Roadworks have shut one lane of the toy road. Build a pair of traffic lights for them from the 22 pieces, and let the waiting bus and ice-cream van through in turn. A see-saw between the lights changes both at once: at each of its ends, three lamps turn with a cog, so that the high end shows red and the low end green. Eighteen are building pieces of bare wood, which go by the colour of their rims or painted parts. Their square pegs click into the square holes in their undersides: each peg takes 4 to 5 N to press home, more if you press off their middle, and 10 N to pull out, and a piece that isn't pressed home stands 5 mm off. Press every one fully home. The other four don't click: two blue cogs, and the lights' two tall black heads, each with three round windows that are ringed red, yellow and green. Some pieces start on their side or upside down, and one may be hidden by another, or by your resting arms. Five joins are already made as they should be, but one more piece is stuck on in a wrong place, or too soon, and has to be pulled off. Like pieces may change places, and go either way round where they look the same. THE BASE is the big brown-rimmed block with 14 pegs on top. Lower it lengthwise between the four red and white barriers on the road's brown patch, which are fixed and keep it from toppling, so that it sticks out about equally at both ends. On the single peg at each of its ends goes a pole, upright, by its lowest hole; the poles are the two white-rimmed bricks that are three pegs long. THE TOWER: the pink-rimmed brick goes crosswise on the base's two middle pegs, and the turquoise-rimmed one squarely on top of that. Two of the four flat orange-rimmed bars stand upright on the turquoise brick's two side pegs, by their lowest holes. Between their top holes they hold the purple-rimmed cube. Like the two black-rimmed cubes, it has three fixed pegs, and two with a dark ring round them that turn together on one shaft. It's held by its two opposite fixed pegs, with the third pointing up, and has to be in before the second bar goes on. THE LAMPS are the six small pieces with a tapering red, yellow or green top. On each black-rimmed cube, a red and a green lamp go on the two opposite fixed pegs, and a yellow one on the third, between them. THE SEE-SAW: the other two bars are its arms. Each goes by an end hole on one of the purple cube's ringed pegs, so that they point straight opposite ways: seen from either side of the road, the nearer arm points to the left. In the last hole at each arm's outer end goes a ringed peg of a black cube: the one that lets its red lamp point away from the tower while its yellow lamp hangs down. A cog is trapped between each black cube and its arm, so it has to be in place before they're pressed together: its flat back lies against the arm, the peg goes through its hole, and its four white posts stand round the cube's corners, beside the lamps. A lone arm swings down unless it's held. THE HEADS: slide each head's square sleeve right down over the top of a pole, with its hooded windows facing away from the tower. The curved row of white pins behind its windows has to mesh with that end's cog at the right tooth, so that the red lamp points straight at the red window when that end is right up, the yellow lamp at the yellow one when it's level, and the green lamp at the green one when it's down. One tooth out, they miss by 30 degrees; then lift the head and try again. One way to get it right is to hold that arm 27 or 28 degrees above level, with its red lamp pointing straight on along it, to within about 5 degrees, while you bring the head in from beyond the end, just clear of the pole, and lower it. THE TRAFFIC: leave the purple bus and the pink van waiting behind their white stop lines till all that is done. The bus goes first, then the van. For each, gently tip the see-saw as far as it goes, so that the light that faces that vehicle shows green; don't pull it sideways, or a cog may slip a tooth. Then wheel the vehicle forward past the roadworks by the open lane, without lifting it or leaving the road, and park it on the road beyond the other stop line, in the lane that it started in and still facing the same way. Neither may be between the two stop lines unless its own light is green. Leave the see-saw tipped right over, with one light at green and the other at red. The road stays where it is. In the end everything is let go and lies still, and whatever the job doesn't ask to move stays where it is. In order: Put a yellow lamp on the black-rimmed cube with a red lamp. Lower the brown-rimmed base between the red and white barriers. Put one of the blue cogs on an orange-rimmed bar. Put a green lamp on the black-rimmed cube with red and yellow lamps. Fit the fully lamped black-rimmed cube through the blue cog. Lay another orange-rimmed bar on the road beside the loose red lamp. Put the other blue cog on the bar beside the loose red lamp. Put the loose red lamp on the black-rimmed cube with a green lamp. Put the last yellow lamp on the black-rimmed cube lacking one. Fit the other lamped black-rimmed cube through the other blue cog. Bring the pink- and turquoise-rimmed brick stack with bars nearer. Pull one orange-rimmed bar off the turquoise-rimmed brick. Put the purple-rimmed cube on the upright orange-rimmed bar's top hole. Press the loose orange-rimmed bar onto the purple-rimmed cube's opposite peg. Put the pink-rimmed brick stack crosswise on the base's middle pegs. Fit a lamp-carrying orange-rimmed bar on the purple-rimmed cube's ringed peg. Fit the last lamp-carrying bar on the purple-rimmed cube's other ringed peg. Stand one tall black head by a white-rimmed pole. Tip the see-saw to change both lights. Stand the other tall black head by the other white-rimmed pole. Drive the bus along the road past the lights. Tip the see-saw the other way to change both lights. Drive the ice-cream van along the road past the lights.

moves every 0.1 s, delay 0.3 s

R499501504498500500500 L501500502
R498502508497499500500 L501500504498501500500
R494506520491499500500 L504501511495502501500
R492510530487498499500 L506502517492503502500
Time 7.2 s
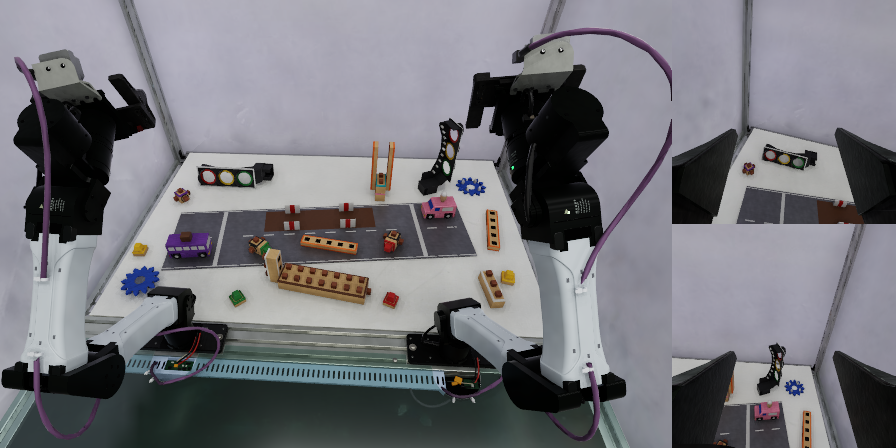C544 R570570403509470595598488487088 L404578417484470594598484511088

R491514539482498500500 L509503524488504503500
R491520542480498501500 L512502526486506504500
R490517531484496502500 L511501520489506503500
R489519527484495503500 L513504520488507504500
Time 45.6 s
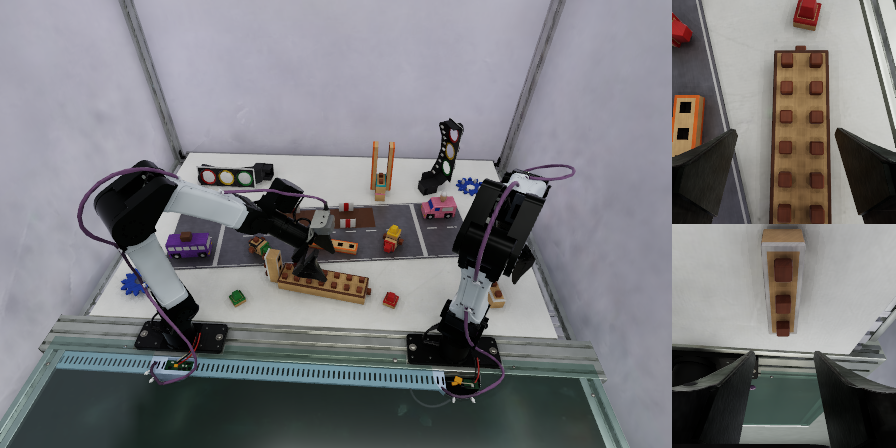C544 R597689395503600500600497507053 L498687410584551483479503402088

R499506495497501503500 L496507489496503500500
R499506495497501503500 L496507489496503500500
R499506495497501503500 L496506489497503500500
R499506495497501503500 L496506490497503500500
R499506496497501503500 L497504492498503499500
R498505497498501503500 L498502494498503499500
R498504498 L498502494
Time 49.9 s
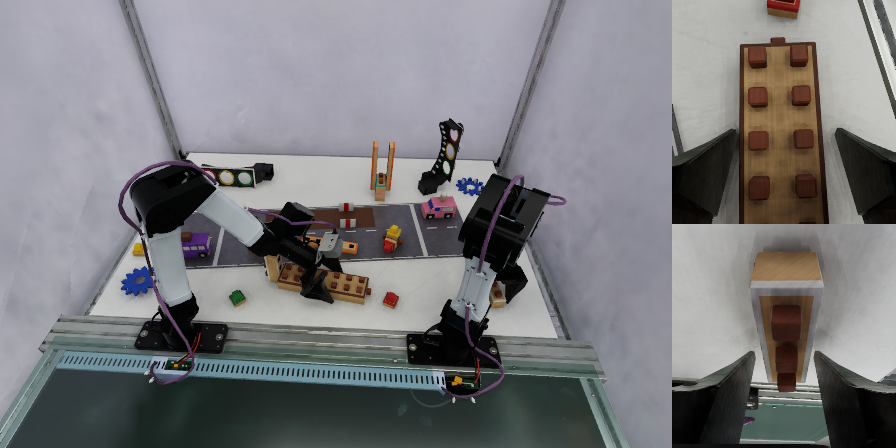C544 R597704392500600497600501504053 L502702403583550476473499404088

L502499504501497501500
L502500504501497501500
L502499504501497500500
L502500504501497501500
L502499504501497501500
L502500504501497501500
L502500504501497501500
L502500504501497501500
L502500504501497501500
L502500504501497501500
L502499503501497500500
L502499503
L502498502
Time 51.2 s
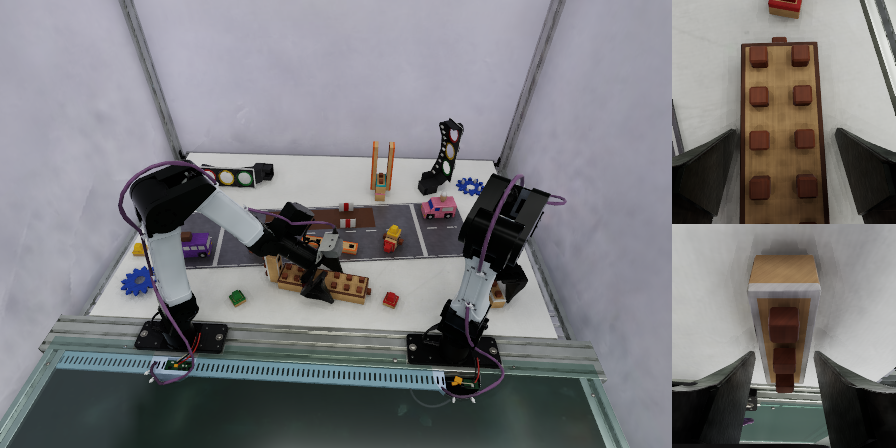C544 R597705393500600498600500505053 L502702404583550477474499403088

L501499502
hold
hold
hold
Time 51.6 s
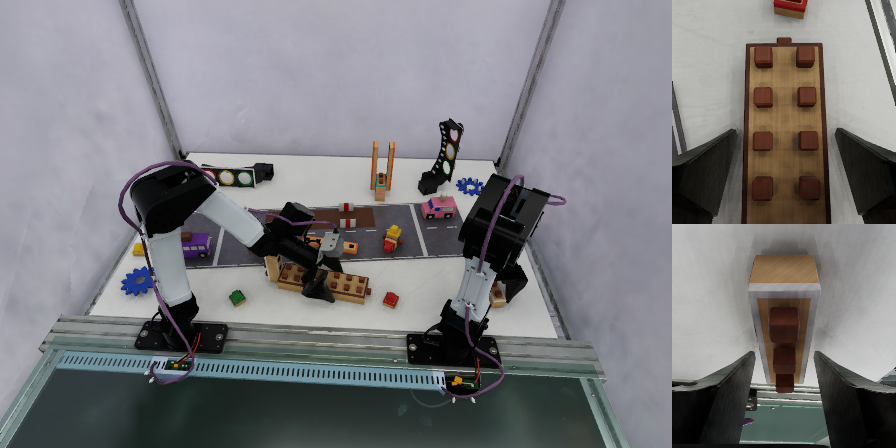C544 R597705393500600498600500505053 L503702404584551479476499403088

R501500500500500500460 L500500501501500500460
R501500500500500500460 L500500500501500500460
R500500500500500500460 L500500500501500500460
R500500500500500500470 L500500500501500500460
R500500500500500500470 L500500500501500500460
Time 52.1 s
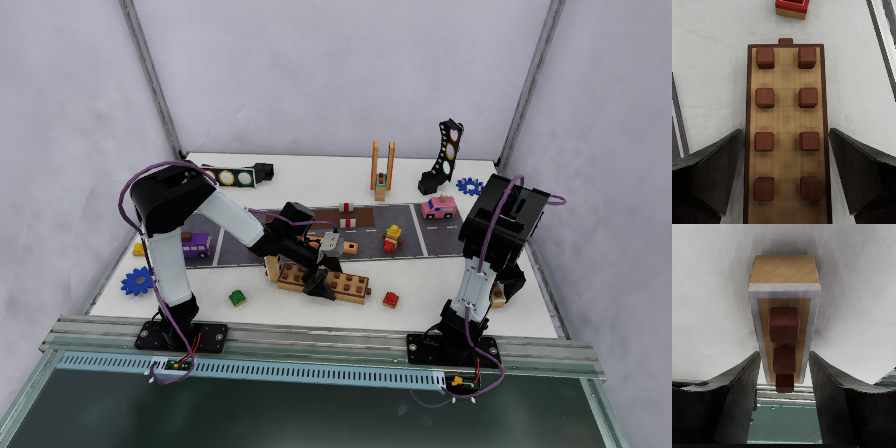C544 R597705393500600498600500505043 L503702404584550479476500403077

R500500500500500500470 L500500500501500500460
hold
hold
hold
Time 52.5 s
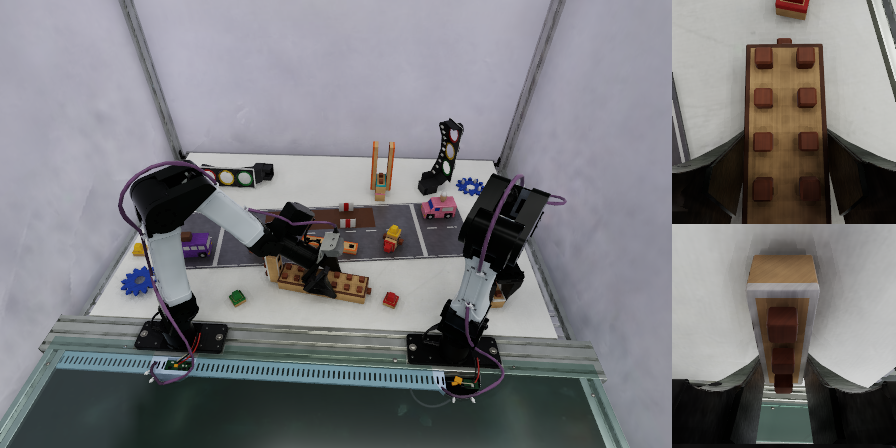C544 R597705393500600498600500505031 L503702404584551479476500403063

hold
R500495500 L500495500
R500491500 L500491501
R500480502501499500490 L500479501
R499469505 L500467502
R497461514505494501490 L501451509502499496490
R495458523509490501490 L507436517504499491490
R489466527510486503490 L512429528508498484490
R484473527511484505490 L512429535509498481490
R484478525510485505490 L510437535509498481490
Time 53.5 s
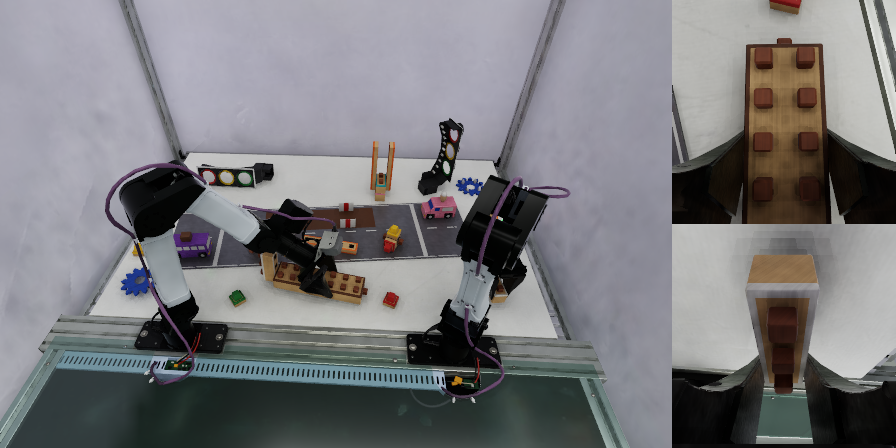C544 R597699394500600500600500507031 L501698403582554479477497403063

R483479527512485505490 L509439536510499479490
R483477531513484505490 L510436538513500477490
R485478529513485504490 L511435536514501476490
R482477530514484505490 L508432540518501474490
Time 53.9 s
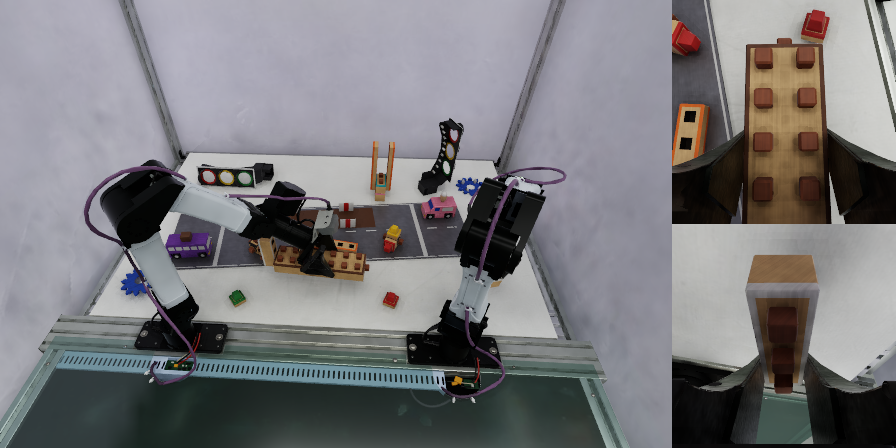C544 R593693401495600508598503521031 L501687411587547487483504402063

R479477531515482505490 L506430542521501472490
R483479526513486504490 L506436533519502476490
R488481521511490503490 L506445524516503480490
R486480522512489503490 L502451522517503481490
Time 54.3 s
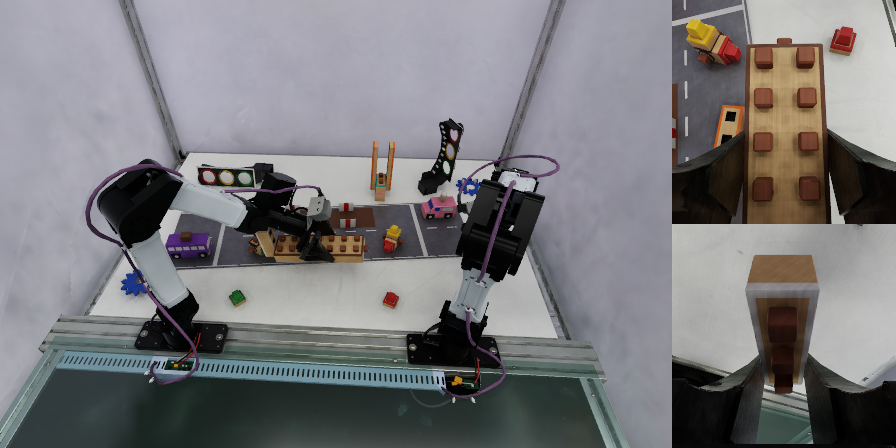C544 R589690407489598516594505535031 L501681420592537493488511401063

R480476527515485504490 L496452528520502479490
R472472533518480506490 L489457535523500478490
R469469535520478507490 L485467534523500479490
R467468535520477507490 L486480524521501483490
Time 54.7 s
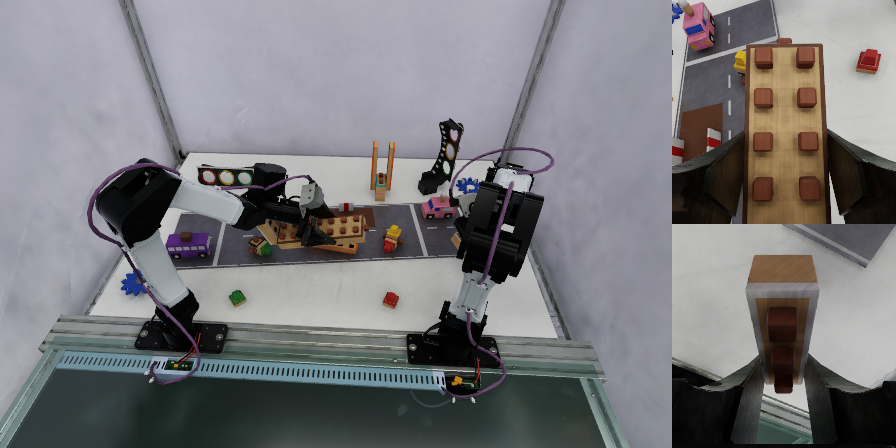C544 R585688412483596521589505545031 L502673427597525498492523403063

R465468533521477507490 L488485516520502485490
R464466532521477507490 L491484509517503487490
R463465531522477508490 L494482506515503489490
R462463531523477508490 L497478506513503491490
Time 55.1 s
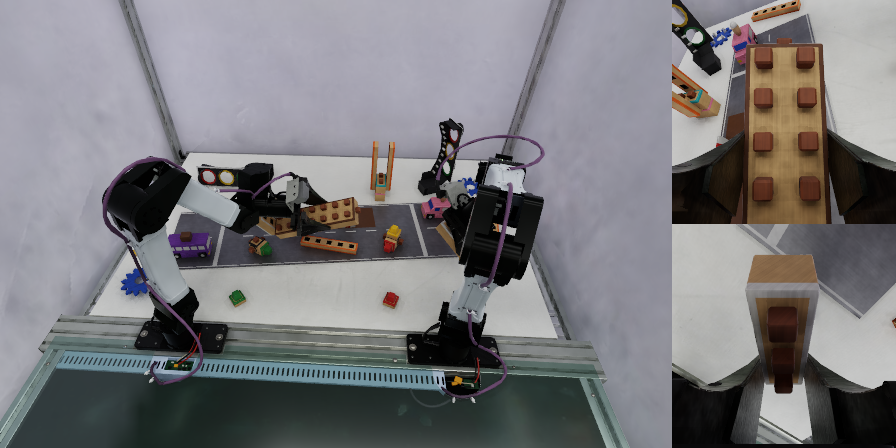C544 R576684419473592528578504563031 L497671437599512504500537407063

R461462530523477509490 L498477505511502493490
R460461527524477509490 L498479505509502494490
R459460525524477509490 L497482505507501495490
R458459523524477509490 L497483505507501496490
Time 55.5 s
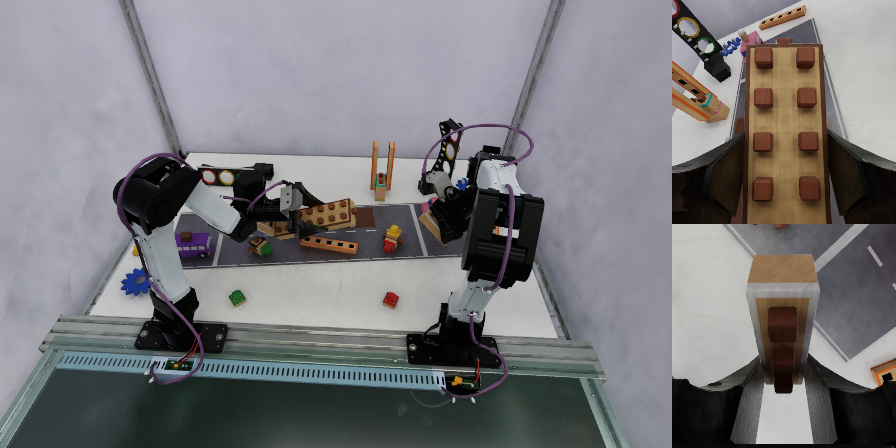C544 R567679424460586533563499578031 L496672437600505504501543410063

R457458521524477510490 L497485506506501496490
R457457519524477510490 L497486506506501496490
R456456516524477511490 L497485506506501496490
R456455513524477511490 L497485506506500496490
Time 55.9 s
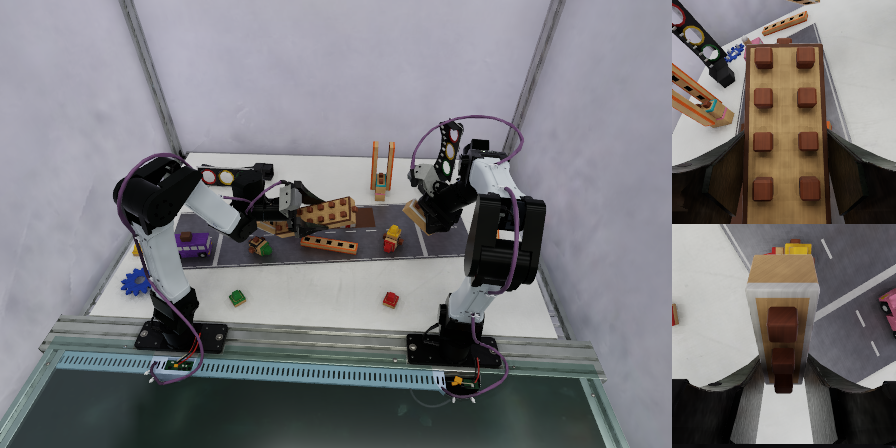C544 R556673429448577536546490588031 L496670437600504503501545411063

R455454511525477512490 L496485506506500496490
R456454508525477512490 L496486506506500496490
R455454505524476513490 L496486506505500496490
R456456503524476513490 L496486506505500497490
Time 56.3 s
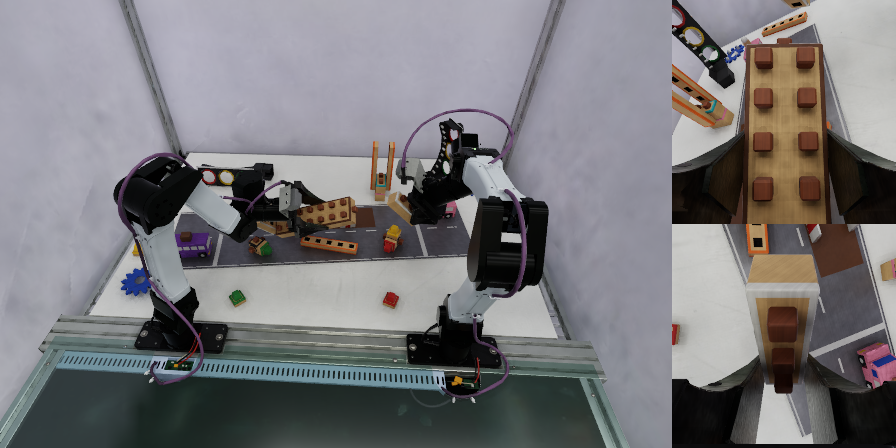C544 R545667431435568534528480594031 L496670437600504503501545411063

R457458501523477513490 L497486506505500497490
R468464502519483511490 L497486506505500497490
R470469502517486510490 L496486506505500497490
R472475502515488509490 L496486506505500497490
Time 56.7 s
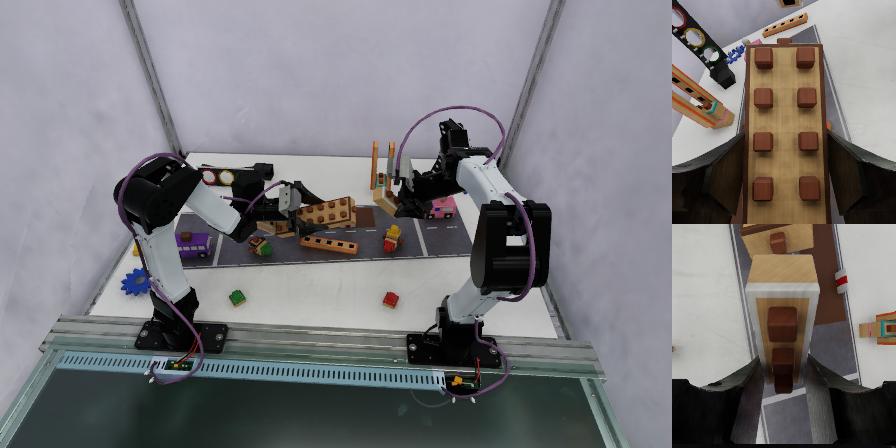C544 R535662431425558530513468594031 L496670437600503503501545411063

R476479501513490508490 L496486506505500497490
R478486501509493507490 L497486506505500497490
R481490502507495506490 L497486506505500497490
R482491502505496505490 L497487505505500497490
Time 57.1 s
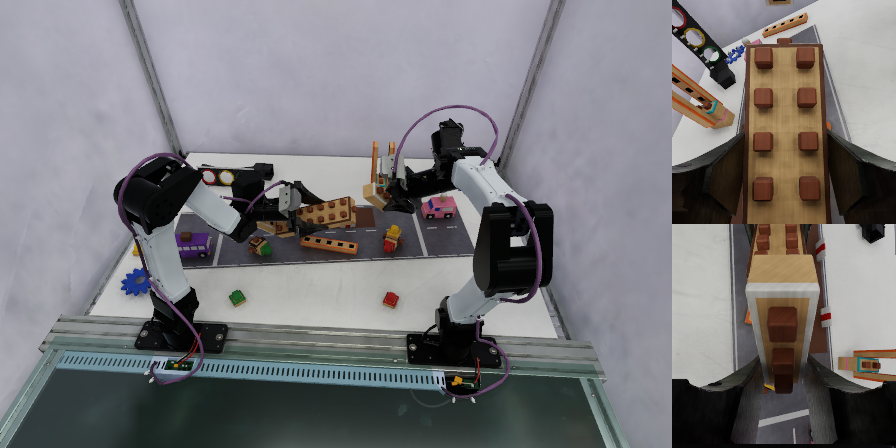C544 R527657432417549526502456590031 L496670437600503503501545411063

R483491502504497505490 L498487505505501497490
R485492503503499504490 L498487504505501497490
R486494503502499504490 L498487504505501497490
R487495503502500503490 L499486504505500497490
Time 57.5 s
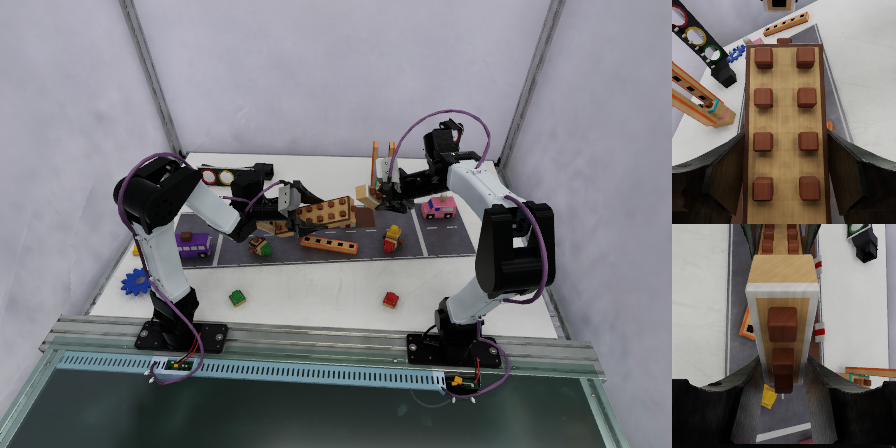C544 R522657432415546524499452587031 L496670437600503503501545411063

R489495504502500502490 L499487504505500497490
R490496505 L499487505505500497490
R492495505 L499487505505500497490
R495496505 L499487504505500497490
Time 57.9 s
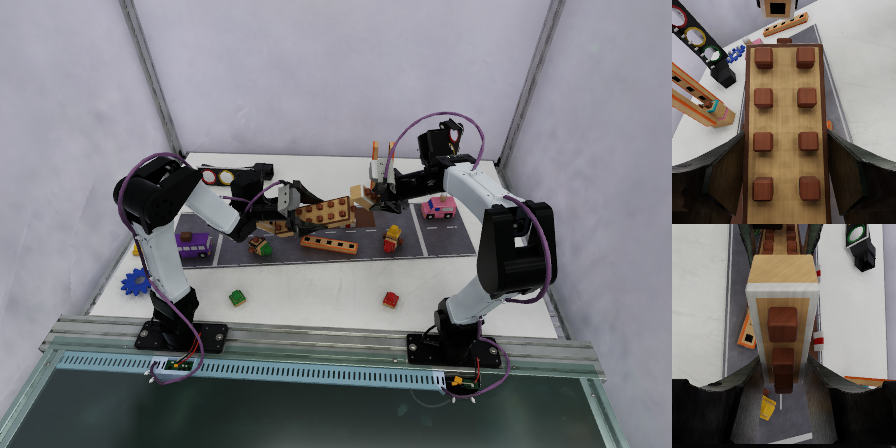C544 R519657432413544523498451587031 L495670437600503503501545411063

R497497504 L499487505505500497490
R497497503 L499487505505500497490
R497498503 L499487505505500497490
R497498503 L499487505505500497490
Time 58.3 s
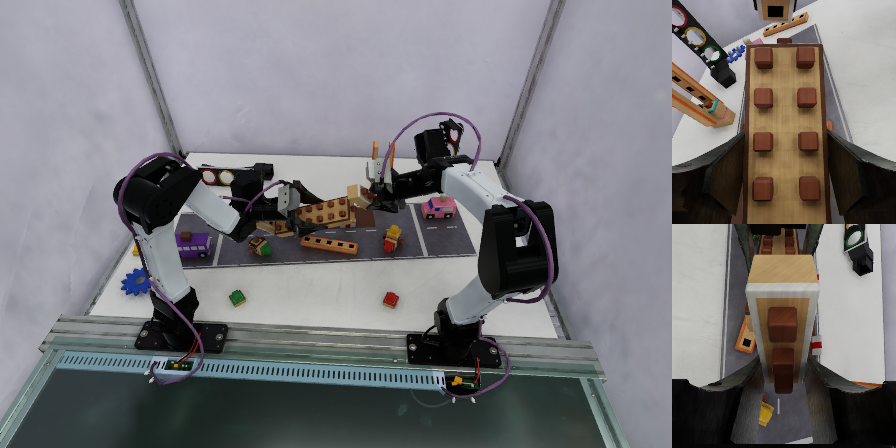C544 R517656432413544523498450587031 L495670437600503503501545411063

R497497503 L499487505505500497490
R497497503 L499487504505500497490
R497497503 L500489503504501498490
R497497503 L501490502503501498490
R497497503 L501491502503501498490
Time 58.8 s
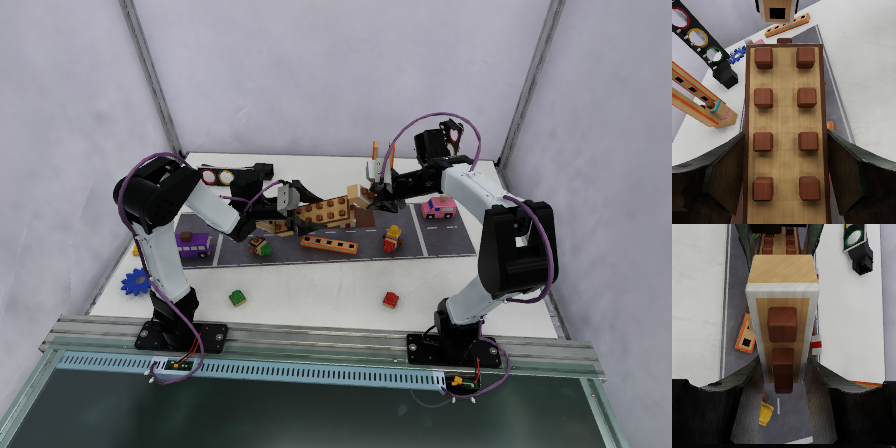C544 R518656433413544524498450587031 L495670438600502503502546411063

R497497503 L501492502503500498490
R497497502 L501492502
R498498502 L501493502
R499499502 L501494502
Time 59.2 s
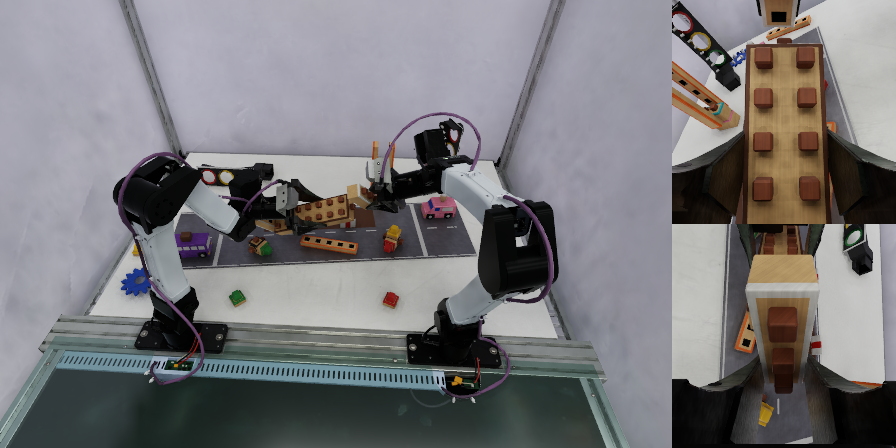C544 R517656433413544524498450587031 L495669438600501502502548412063

R500499501 L501495502
L501495502
L501495502
L501495502
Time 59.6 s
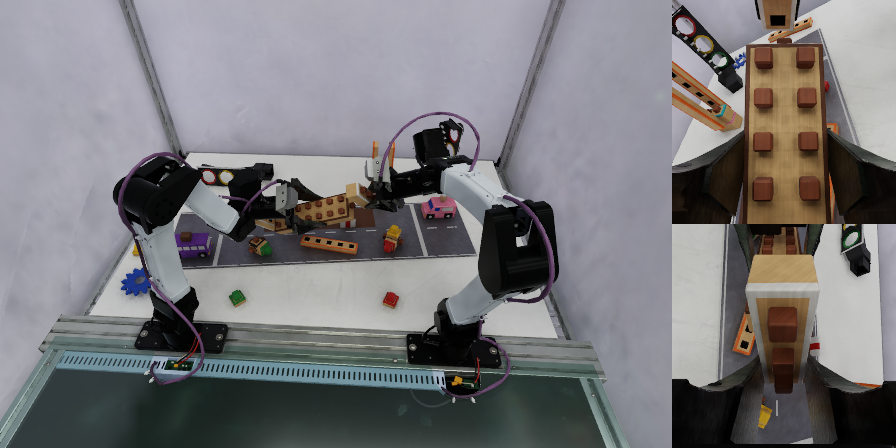C544 R517656433413543524499450586031 L495668438600501502502549413063

L501495502
L501495502
L501495502
L501495502
L501495502
L501495502
R499501500 L500498501
R497502500 L500501500500500500490
R496504500 L500502499
R495506500 L500502499
R495507499499500500490 L500502499
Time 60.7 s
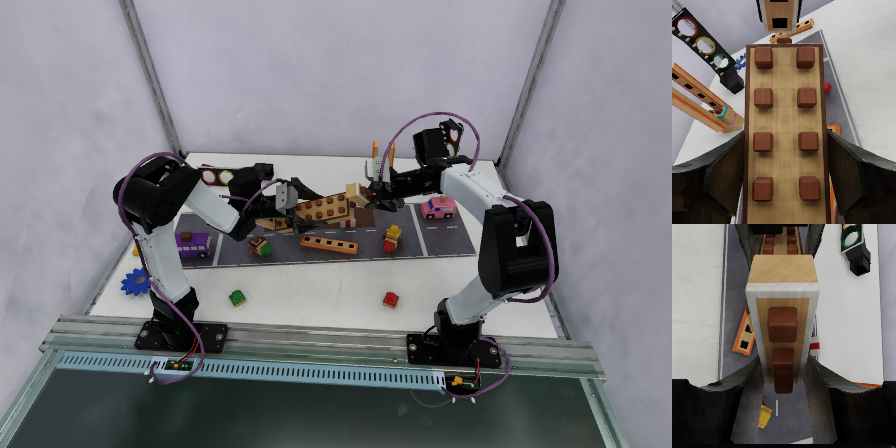C544 R517656433413543524499450586031 L495668438600500502502549413063

R495506500 L500502499
R495506500498500499490 L499502499
R495507500 L499502499
R497506500 L499502499
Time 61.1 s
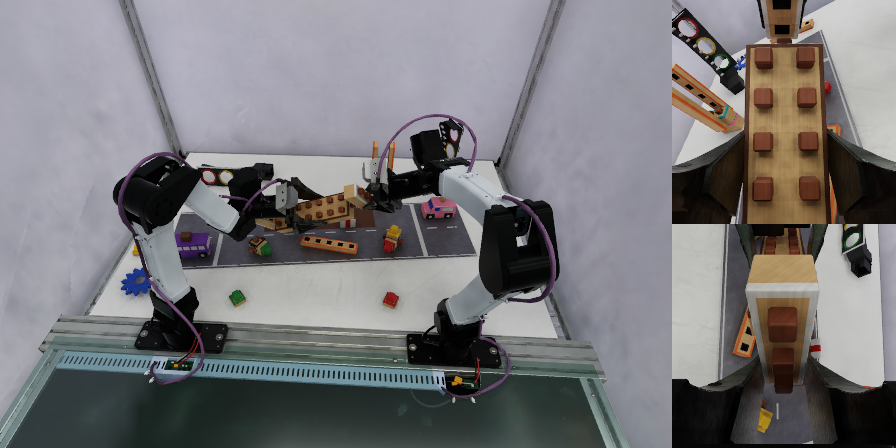C544 R515657433413543524499450586031 L495667438600500502502549413063

R498503501 L500502499
R500502500 L500502499
R500502500 L500502499
R500502500 L499502499
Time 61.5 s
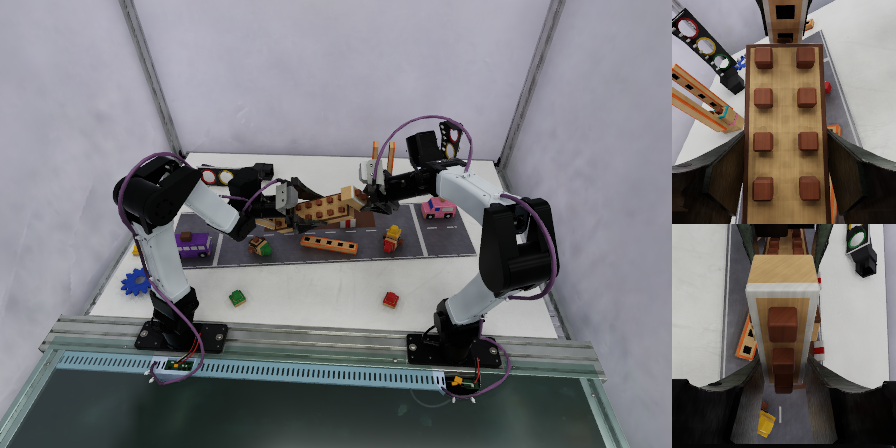C544 R514658433413544523498451587031 L495667438600500502502549413063

R500502500 L500502499
R500502500 L500502499
R500502500 L500502499
R500502500 L499502499
L499502499
L499502499
L499502499
L499502499
L500502499
L500502499
L500502499
L500502499
L500502499
L499502499
L500502499
L499502499
L499502499
L500502499
L500502499
L499502499
R499499500 L500501499
R499498501 L500500500
R498498501
R497498501
R496499501500499500490
R495499502499498500490
R496499502
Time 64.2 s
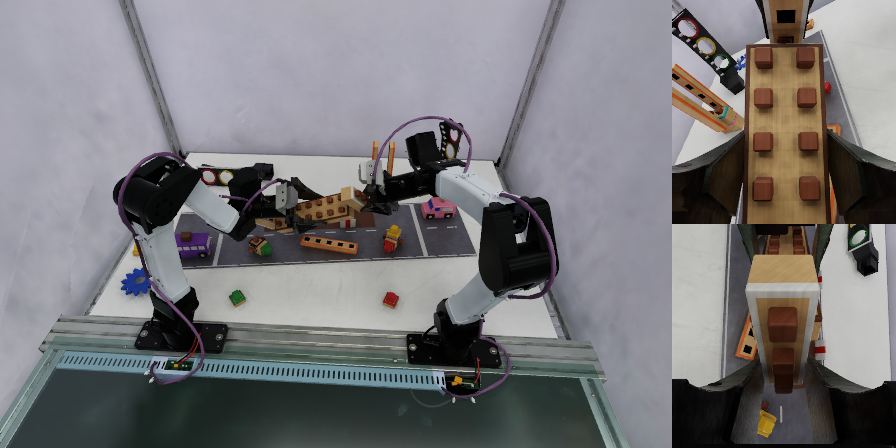C544 R514659433414545523498451587031 L495667438600500502502549413063

R496497502
R497494501 L501496499
R497493501 L501495499503500498490
R497493500 L501495499503500498490
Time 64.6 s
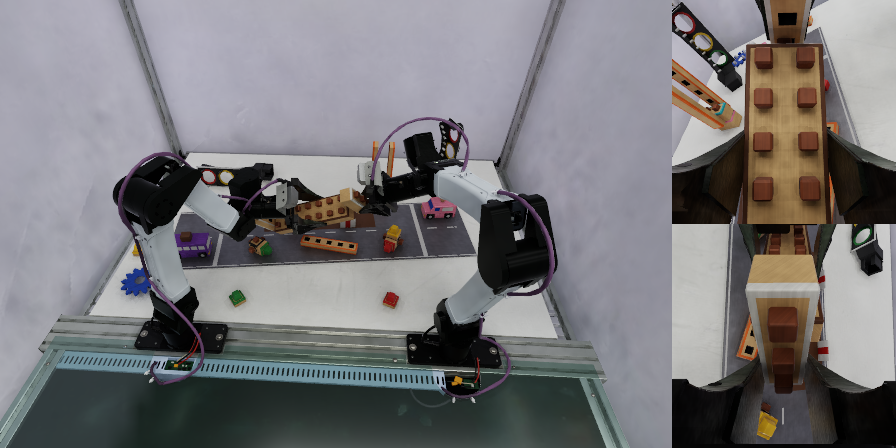C544 R513660434414545522498453588031 L495668438600501503502548412063

R497493500 L501495499503500498490
R497493501 L501495500503500498490
R497493501 L501495500503500498490
R497493500 L501495500503500499490
R497493500 L501495500
R497493500 L500496500
R497493500 L500496500
R497493500 L500496500
R497493500 L501496500
R497494500 L501496500
R497495499 L500497499
R497495499 L500497499
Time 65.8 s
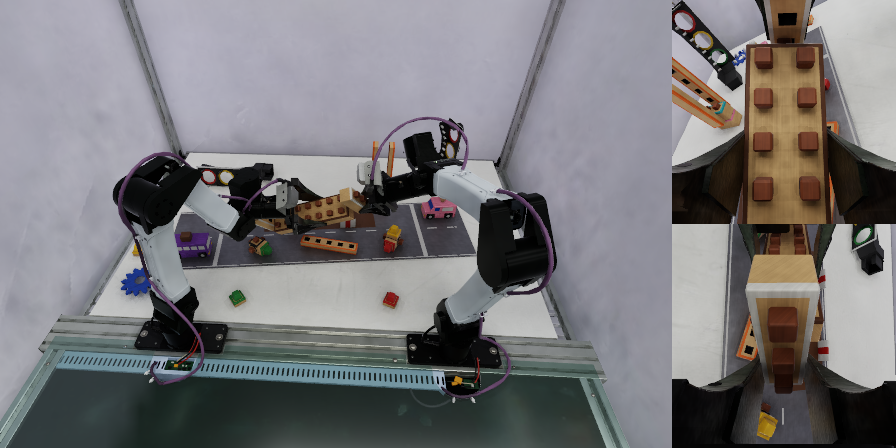C544 R513660434414546522498453588031 L495669439600502503502547412063

R497496499 L500497499
R497495499 L500497499
R497496499 L501497499
R497495499 L501498499
R497496499 L501498499
R497496499 L500497499
R497496499 L500497499
R497496499 L500498499
R496492501503499502490 L500500497500501500490
R496488502505498502490 L501503495499502501490
R495486503506498503490 L501505493498503501490
R494484504507498503490 L501507492497503502490
R494483505507498503490 L501509491497504502490
R495482506508498504490 L501510490496504502490
R496481507508498504490 L501512489495504503490
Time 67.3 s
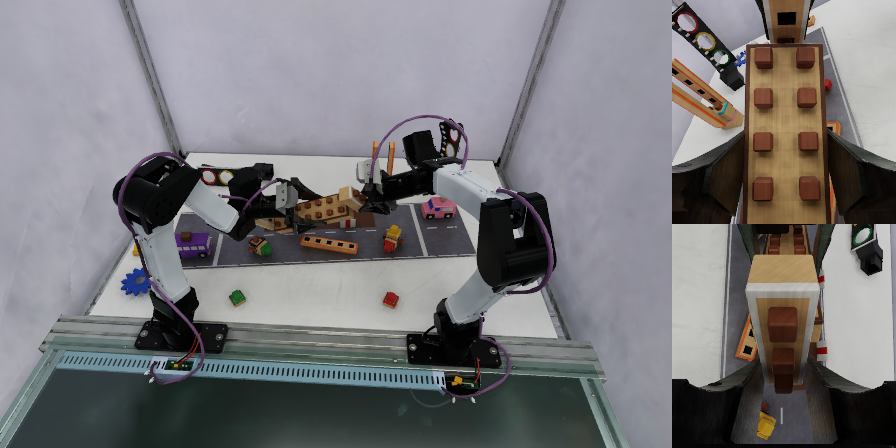C544 R513660434414546522497453588031 L495668439600501504503548412063

R497480508508499504490 L501515489494504504490
R497480508508499504490 L501515489494504504490
R497480508508499504490 L501515489494504504490
R497485507506499503490 L501512491495503503490
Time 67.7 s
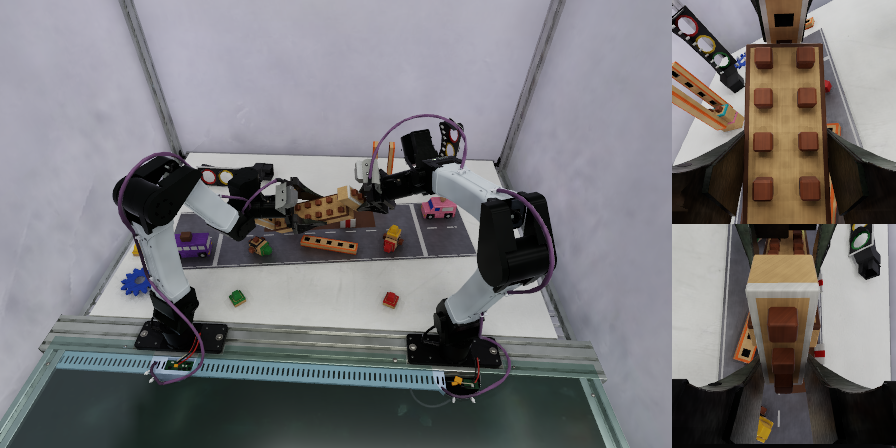C544 R512659434414545522496452587031 L495668439600500503502549413063

R498488506505499503490 L501510493496502502490
R498492505504499502490 L500508495497502502490
R499492505504500502490 L500509495497502502490
R499495504503500502490 L500507496498501501490
R500498503501500502490 L500505498
R500501502500500501490 L500504499500500500490
R501504501 L500502501
R501504501 L500502501
R502503501 L500503501
R502503501 L500503501
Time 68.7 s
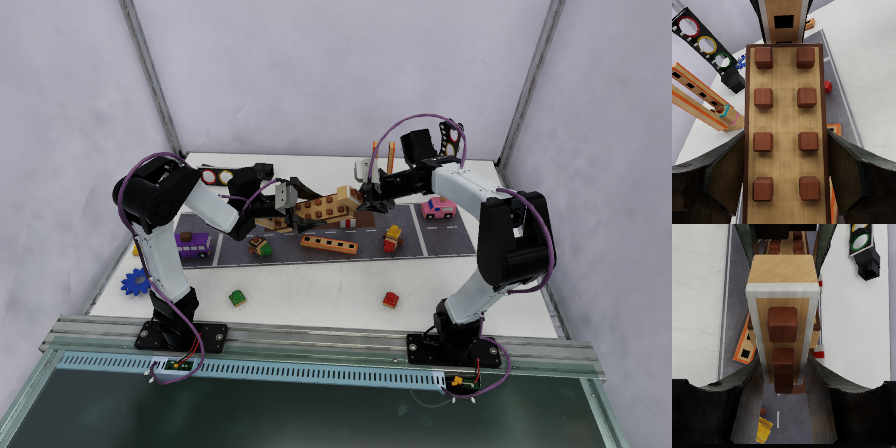C544 R512659434413545521496452587031 L495667439600500503503549413063

R502503501 L500503500
R502503501 L500503501
R502503501 L500503501
R502504501 L500503501
R502504501 L500503500
R501504500 L500503500
R501504500 L500503500
R501504500 L500503500
R501504500 L500503500
R501504499 L500503500
R501504499 L500503500
R500504499 L500503500
R501504499 L500503500
R501504499 L500503500
R501504499 L500503499
R501504499 L500503499
R501504499 L501503499
R501504499 L500503500
R501504499 L500503500
R501503499 L501503499
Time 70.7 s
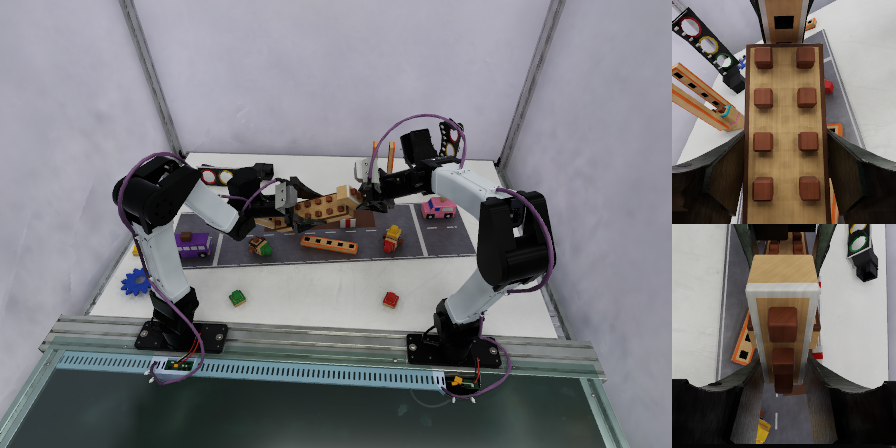C544 R511658435413545521496451587031 L495667439600500503503549413063

R501503499 L501502499
R501502499 L501502499
R501502499
R497504497498499500490 L504494495503503498490
